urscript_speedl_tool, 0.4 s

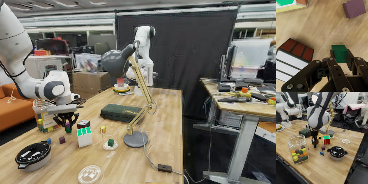R -406 456 703, 1 100 1, -96 1 -28, 25. Camera 493, 0 30 95, 100 -2 0

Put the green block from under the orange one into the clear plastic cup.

speedl(in_tool([-0.002, 0.000, -0.009, 0.00, 0.00, 0.00]), a=5)
rq_move(255)
